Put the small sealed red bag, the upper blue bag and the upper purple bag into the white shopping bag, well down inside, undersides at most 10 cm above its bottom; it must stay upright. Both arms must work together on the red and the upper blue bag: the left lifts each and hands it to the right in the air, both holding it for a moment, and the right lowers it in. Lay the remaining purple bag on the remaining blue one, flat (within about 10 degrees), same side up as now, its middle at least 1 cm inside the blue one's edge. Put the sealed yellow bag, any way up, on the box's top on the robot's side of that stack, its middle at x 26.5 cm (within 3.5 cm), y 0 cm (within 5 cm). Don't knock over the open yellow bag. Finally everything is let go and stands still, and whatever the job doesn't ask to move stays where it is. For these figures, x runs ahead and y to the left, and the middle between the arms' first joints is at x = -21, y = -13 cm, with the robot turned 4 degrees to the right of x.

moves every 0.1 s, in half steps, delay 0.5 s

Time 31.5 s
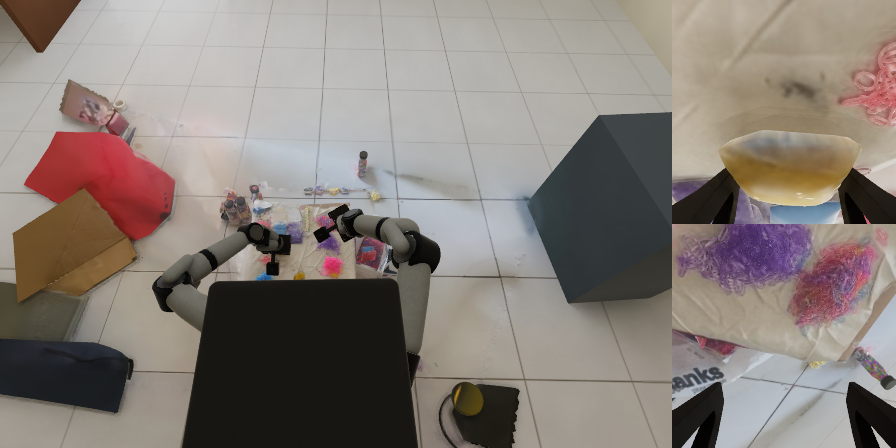C559 R510772414496592538450465579067e545669337 L453796404502595531400501505052e407706328

L498500499500500500518
L500500500500500500518
L500484500500500500514
L500468500
R486502500502492497500e508508505 L489436503499494497500
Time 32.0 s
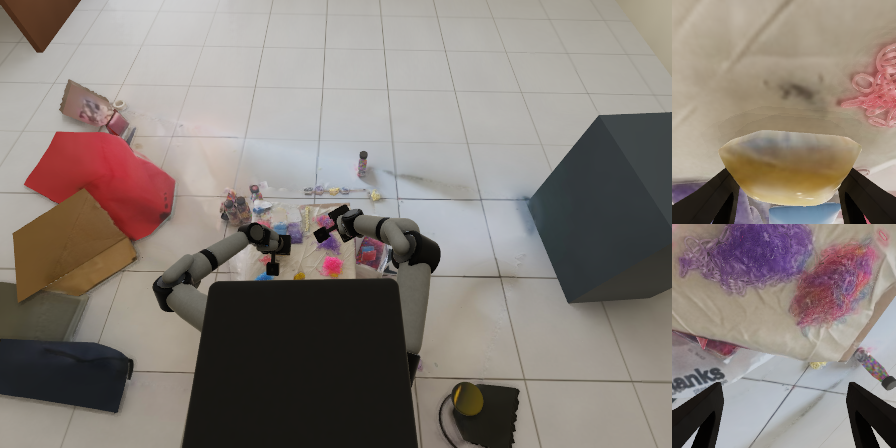C559 R510772414495592538450465579067e545669337 L453796403501595531400500505052e407706328

R472504504503482492500e503512511 L478416501498486496500
R442504506505464484500 L451428510495468492500
R424504512509450478500 L438452516493454489500
R405504512509442475500 L428478514490446486500
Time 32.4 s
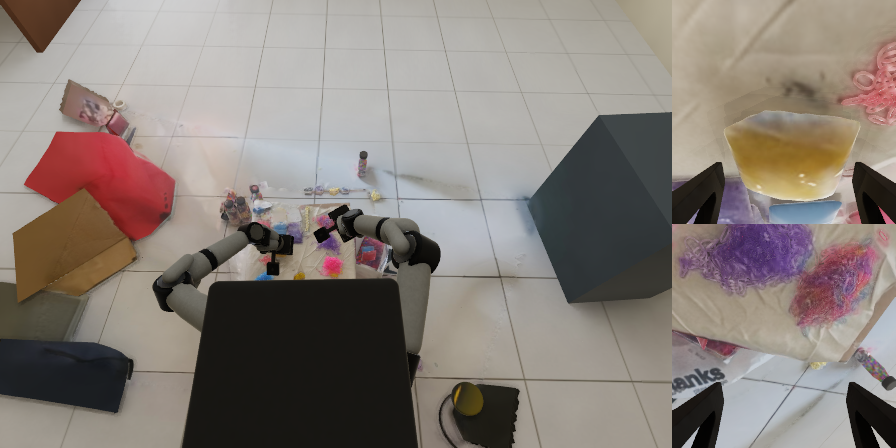C559 R510772414495592538450465579067e545670337 L453794404502595531400500504068e407705327

R409506510509442475500 L427488511489444488500
R417508512509442475500e458524519 L432484514490444486500
R452508505505466484500e489522517 L459490510494468491500e490506489
R443506505504468486500 L455492508494468491500
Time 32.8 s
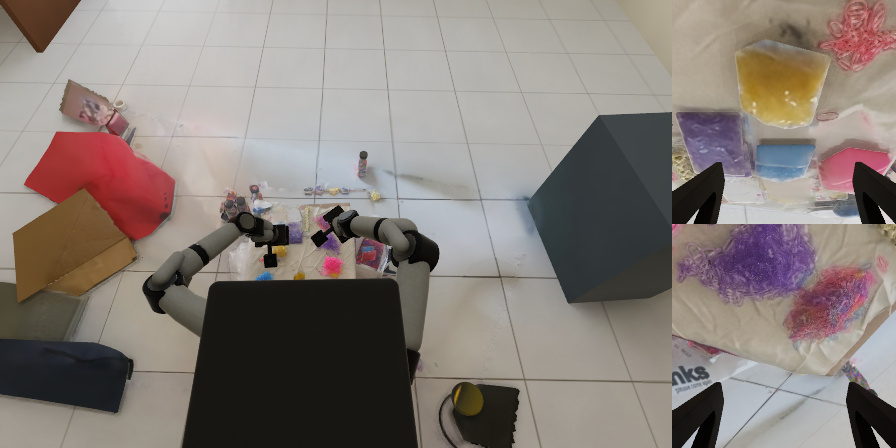C559 R504773414496592539435468569067e544672338 L449781405502596528401506488068e406698324

R469500509505478489500e488514509 L474500500494478494500e494504494
R444500510507466485500 L457498504493468493500
R456502503504474490500e483516508 L471496505496476495500e496500495
R476498504503488495500e499512509 L481496504499488497500e496500495
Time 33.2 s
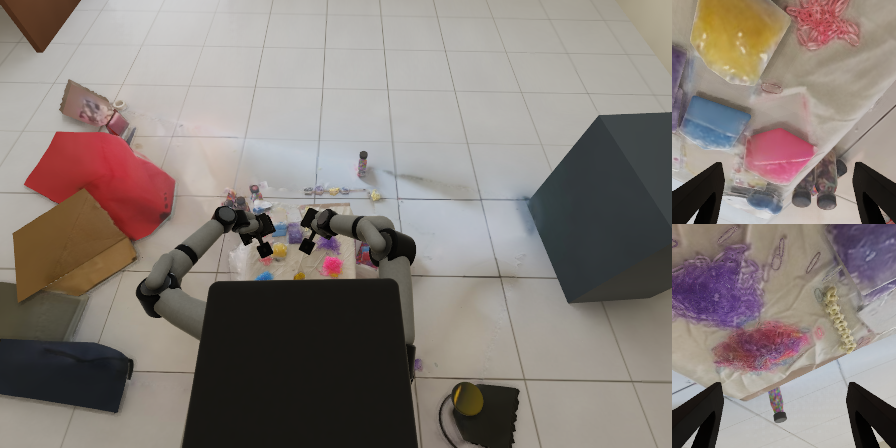C559 R487775416495591542409478536067e534675341 L436778407502598521413512453068e404696322

R459500505505476489500 L472496504495478492500
R440508512507458481500 L454492506493460489500
R415514511508450479500 L435488514492450490500
R433526498505468489500 L454492506494466491500
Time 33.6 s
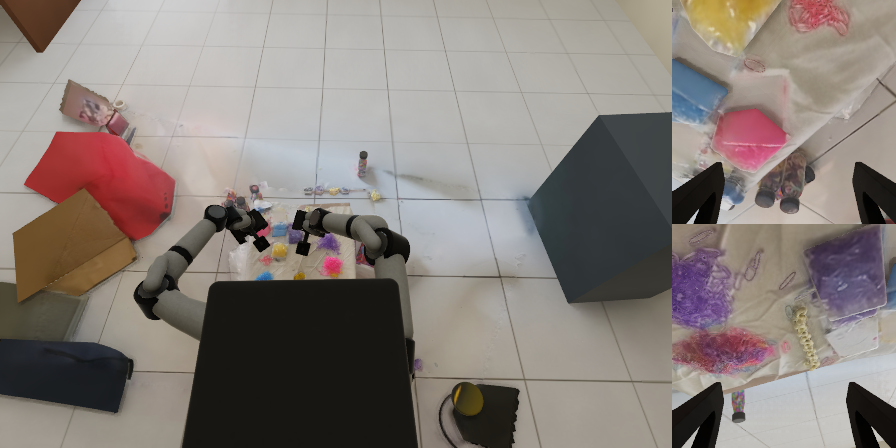C559 R480776417494590543403485518067e531678344 L430777408503598518424514437068e403697321

R462532497503486499500 L471496505497480493500
R487518502 L488500500498492496500
R498502511 L493500500
R499492513
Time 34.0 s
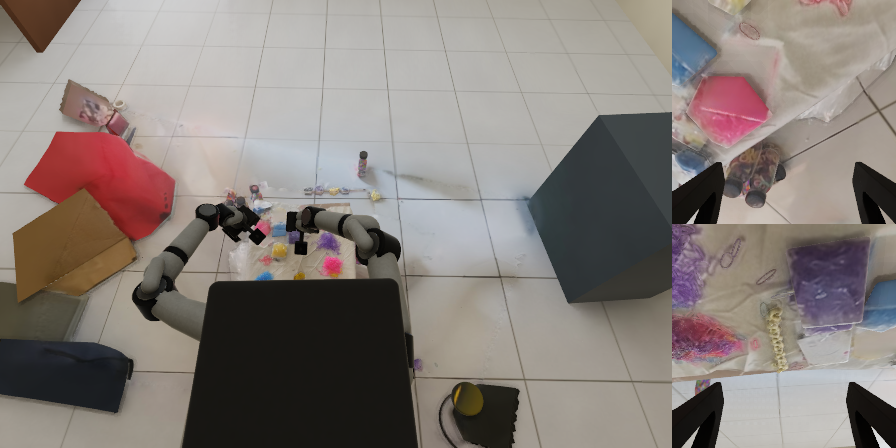C559 R471778419496589544400499493067e526683345 L422775410505599514443515419068e403697320

R497490512
R497490512
R497492512
R497494508
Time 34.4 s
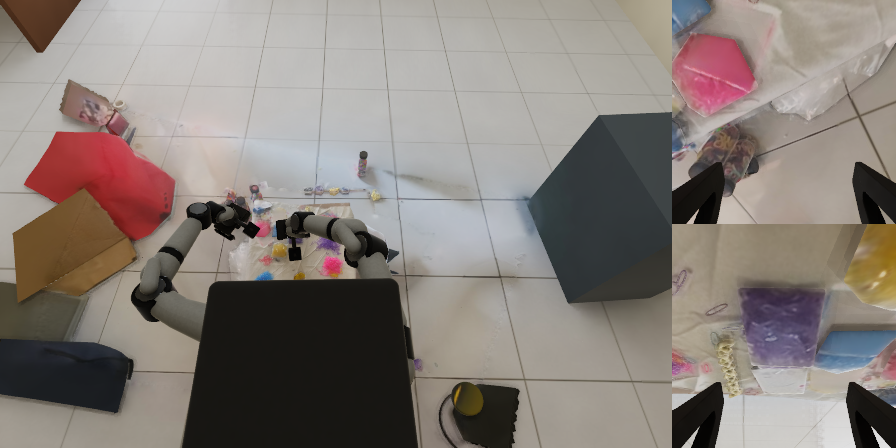C559 R465784416493590543401499486067e521687346 L419775410507599513450515415068e402697320

R498496503
R497498501
hold
hold
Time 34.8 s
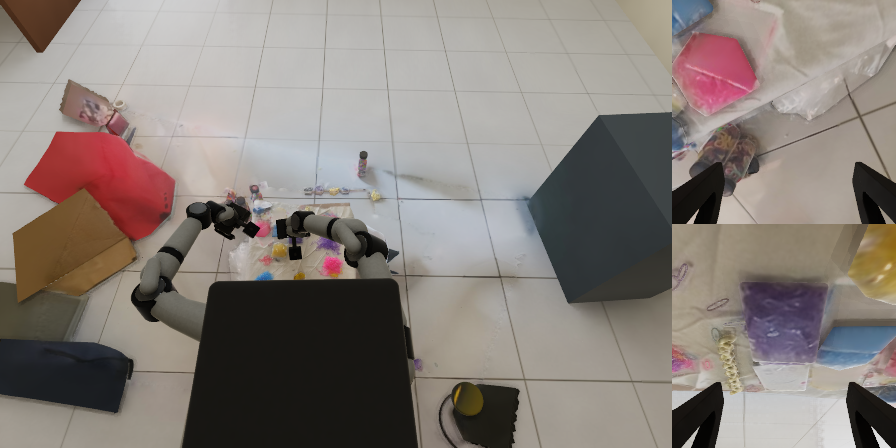C559 R466783417493590544401499486067e521687346 L419775410507599513450515414068e402697320

hold
R500508504500498500500
R497518508500496500500
R499538509498494499500
R496556502497492498500
R498562496497494498500
R500554493
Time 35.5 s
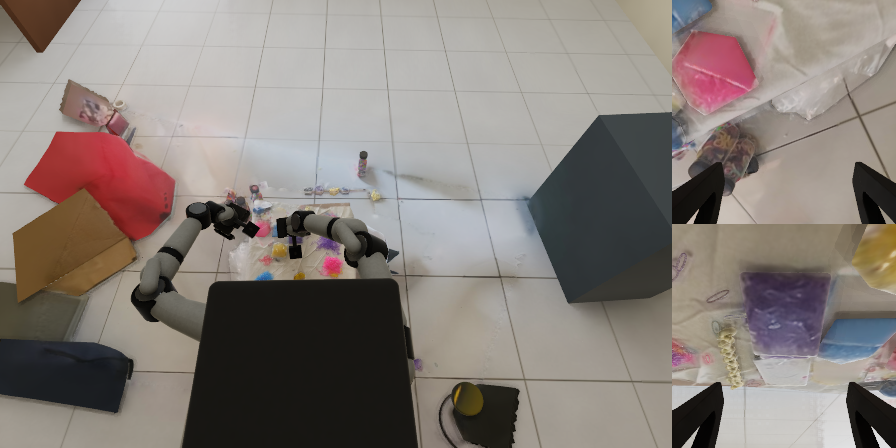C559 R466783418493589545401499486067e521688347 L418775410507599513451515414068e402697319

R500538493
R499522497
R501512498
R501506498
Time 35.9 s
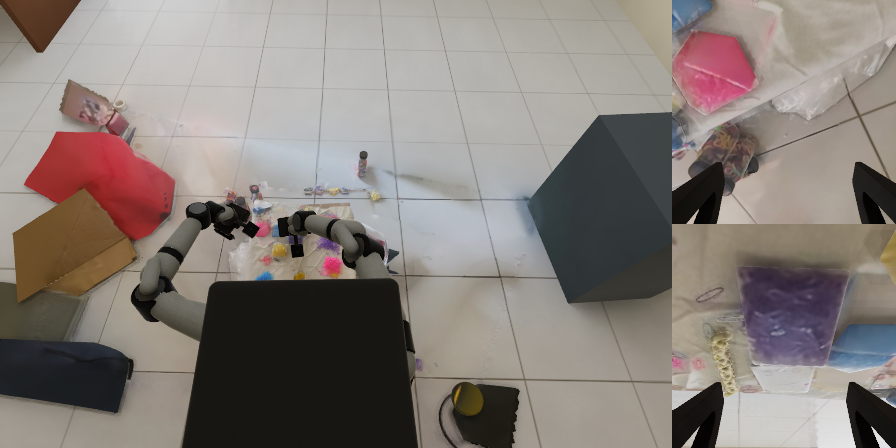C559 R466790422492588546401500483067e519694348 L418775410507599513451515414068e402697319

R501506498
R501506498
R502506497
R502504497
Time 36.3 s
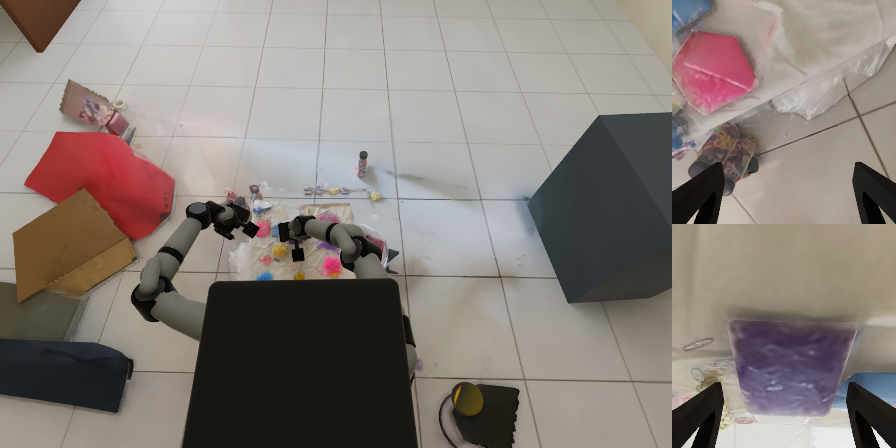C559 R465795421492589545402500482067e519697349 L418775410507599513451515414068e402697319

R501504498
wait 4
R502500501500502500472
R502500501500502500472
R502500501500500500484
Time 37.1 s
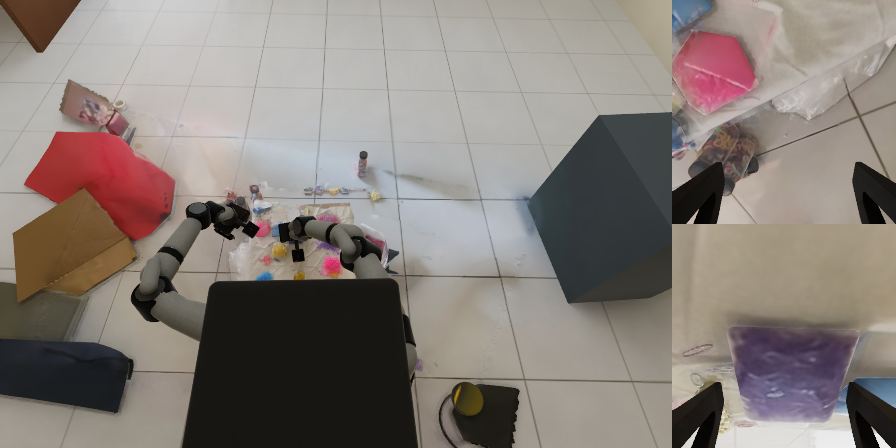C559 R466795421492589545402500482067e519698349 L418775410507599513451515414068e402697319

R500500500500500500492
R501500498500500500492
R500500500500500500492
R502482501
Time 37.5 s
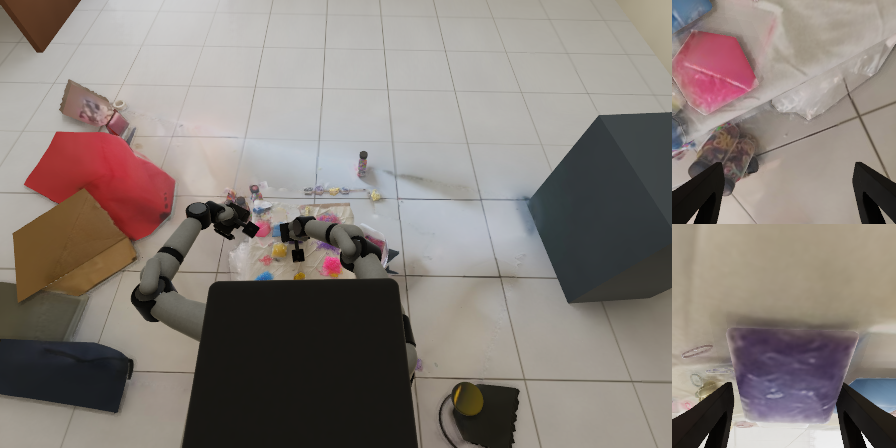C559 R466795421492589545402500482048e519698349 L418775410507599513451515414068e402697319

R500466500
R508430498500508504490
R520406498497518508490
R554418501496544518490
R581444503496568528490
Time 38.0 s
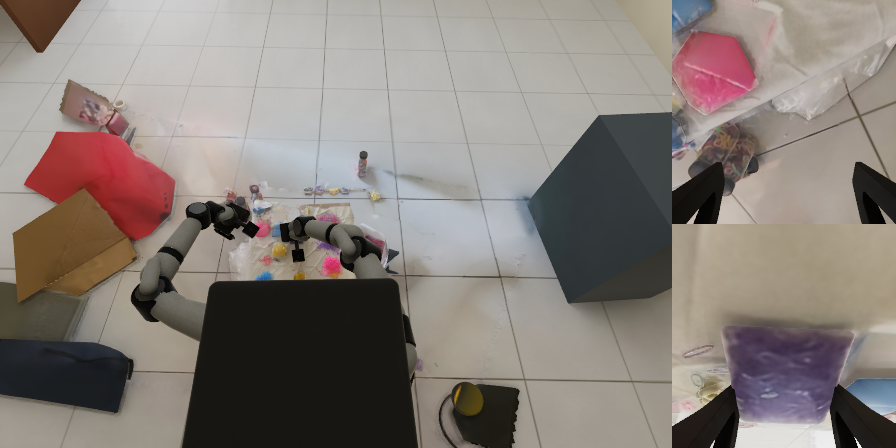C559 R466795421492589545402500482048e519697349 L418775410507599513451515414068e402697319

R600476491493576531490
R595482491491574530490
R590482492491574530490e585486492
R585480492493576531490e585494492
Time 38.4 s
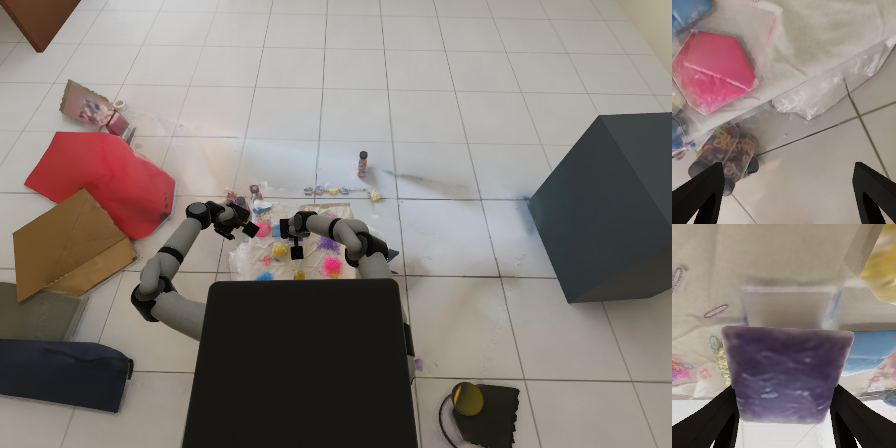C559 R467783419491590544401494491048e523689347 L418775410507599513451515414068e402697319

R584488491492576532490
R583498488492574532490
R574496494495574535490 L510502504499496502500
R569496496497574536490 L522502507499492502500
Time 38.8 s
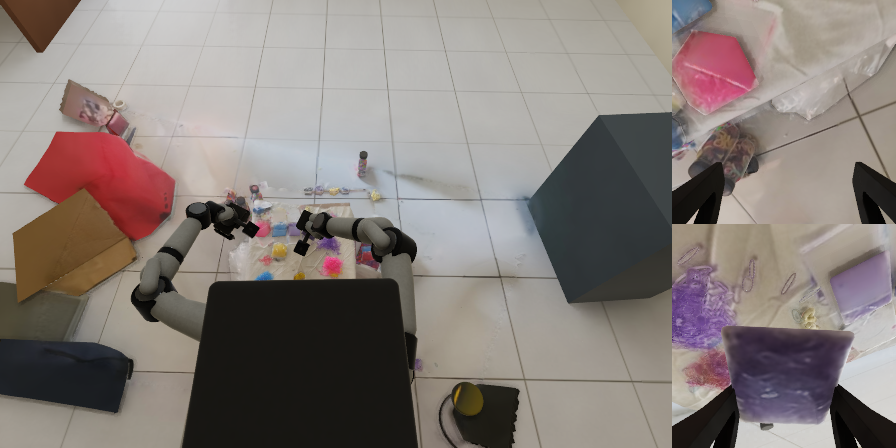C559 R485779417494590543413474541048e538681345 L418775410507599513451515414068e402697319

R567502499498574534490 L545504514497484501500
R567508499496574533490 L572510517496482500500
R559512499496574533490 L582506523496482500500
R557512500499574532490 L580502524496480500500
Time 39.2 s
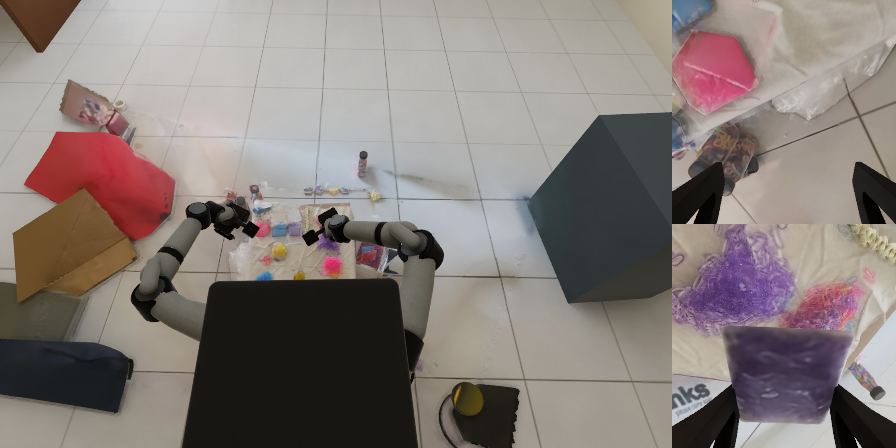C559 R504777415497592540460462583048e554682343 L418775410507599513451515414068e402697320

R553516502497574531490e554570501 L578504523496478502500
R553520502497574531490e549574497 L580506519494480501500
R551532501497574531490 L583506518496482500500
R554540501495576530490 L579504521496480500500
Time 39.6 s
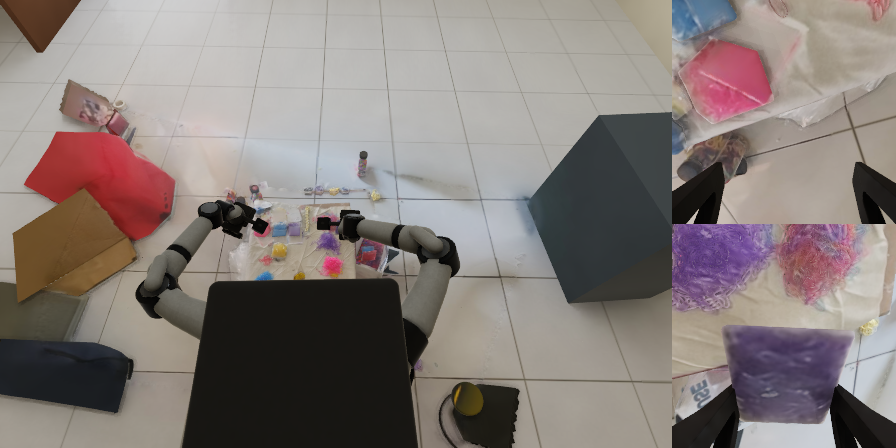C559 R516777415497591540510460591048e564687343 L425777413505599511463512408068e404698323

R549544509498574529490 L573504522496478502500
R551518532509574524490e409412507 L574506520496478502500
R523514557516566524490e431474516 L579508521494480501500e552528544
R508554540510554522490 L576510521494480501500e557530545
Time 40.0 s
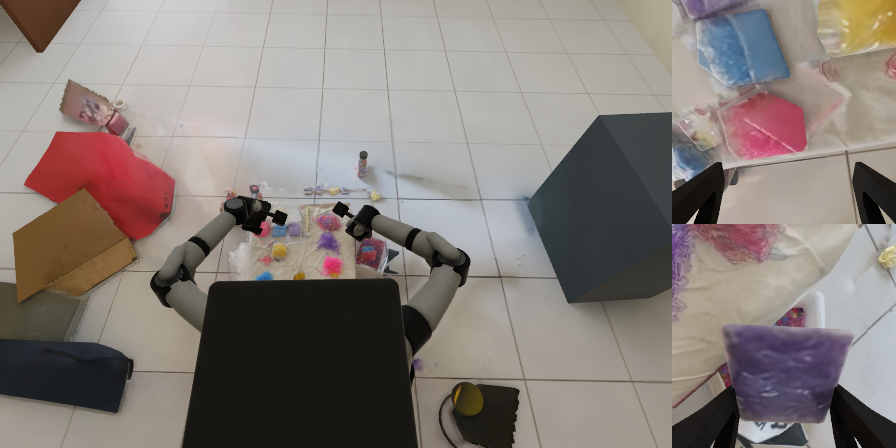C559 R526780416498591541562469572048e572697343 L439778417503600509478509403068e410701330

R501606510499542521490 L563520520497484501500
R499626497497532517490 L549538509497488501500
R493590500500522512490 L526536504497492501500
R490556501499514509490 L510526504
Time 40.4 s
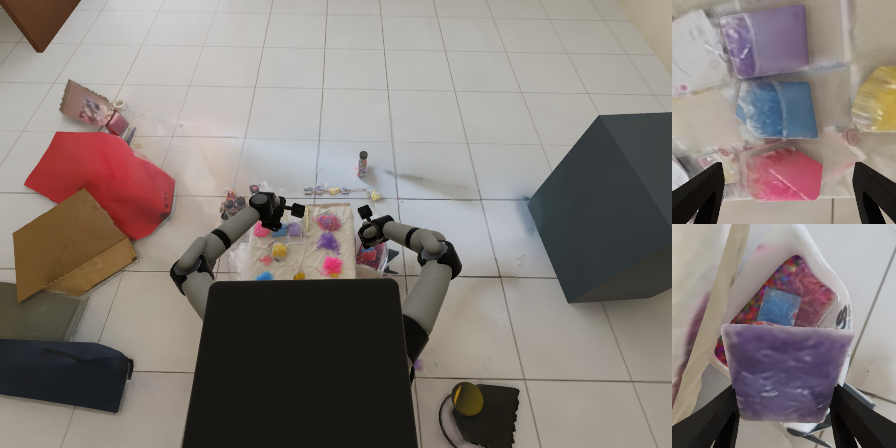C559 R538791418501591541596488525048e563693344 L454779422500600505495505400068e419705339

R489518510501506506490 L501508506
R494500510 L501502506
R494496506 L503498507
R494494506 L503498507
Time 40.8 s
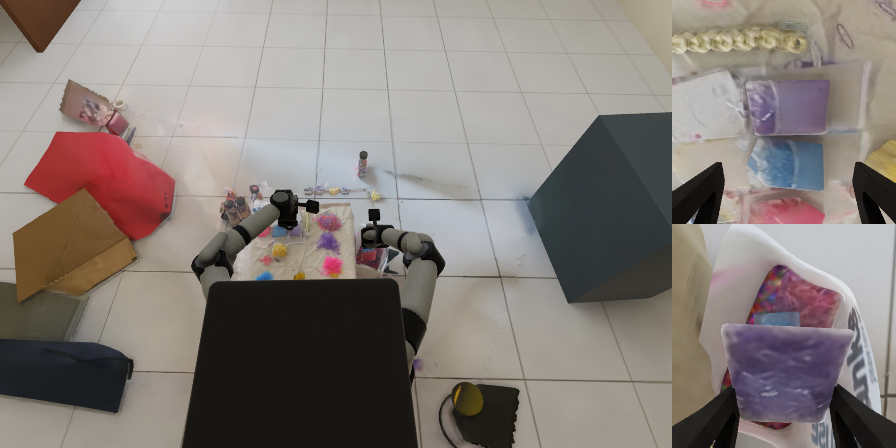C559 R540812419501592539600498501048e558703348 L463785424500600502504502400068e426710344

R493494507 L503498507
R493494507 L503498507
R495496504 L503498507
L501498506
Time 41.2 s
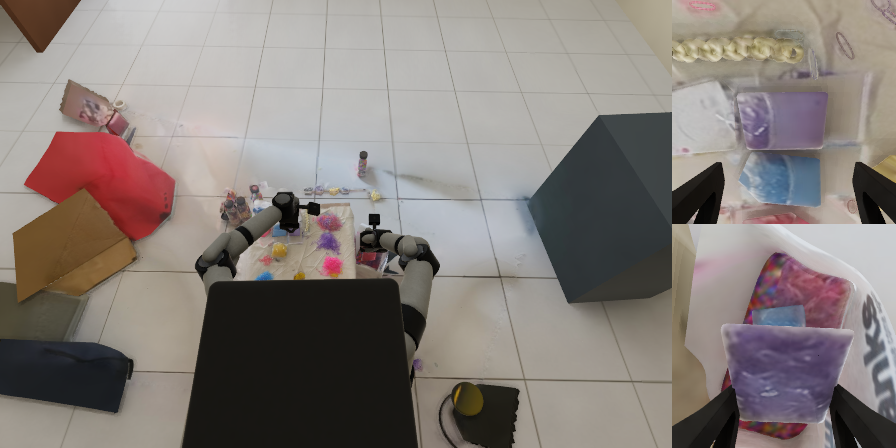C559 R540815419502592539600499499048e557707349 L463786424500600501505501400068e427711345

L500498504
hold
hold
hold
R499510502 L502510501
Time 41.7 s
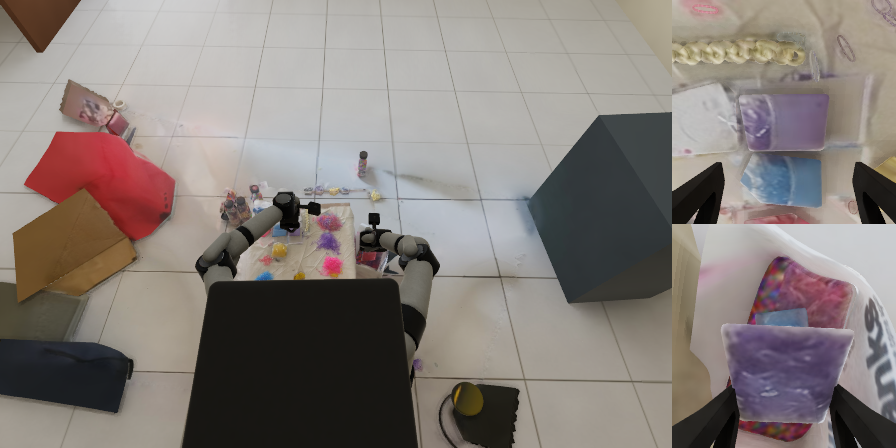C559 R539814420501592540600500498048e556707349 L463786424500600502505502400068e428711345

R499520502 L506520501
R502542501 L509538501
R498558499 L510550499
R498566499e494564501 L508548498
R497566501e493566500 L507538497
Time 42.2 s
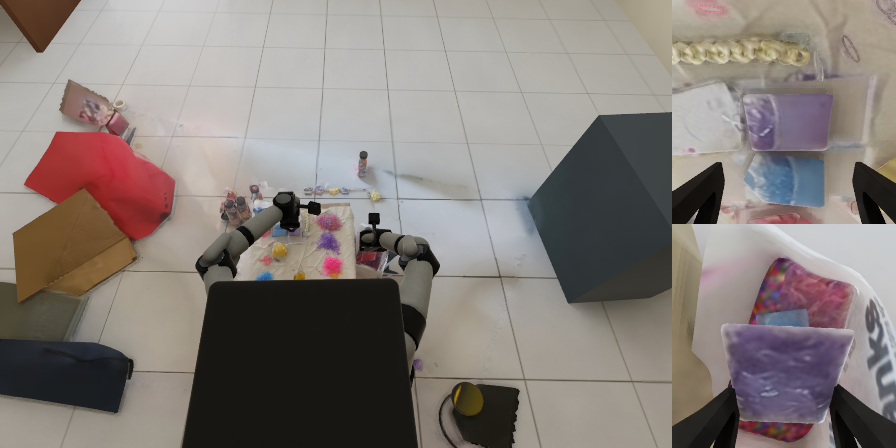C559 R539814420501592540600500498048e556708349 L463786425500600503505503400068e428712345

R506566494 L504524500
R509568489496498495490 L506514501
R498546492 L504508500
R488530493 L506506501
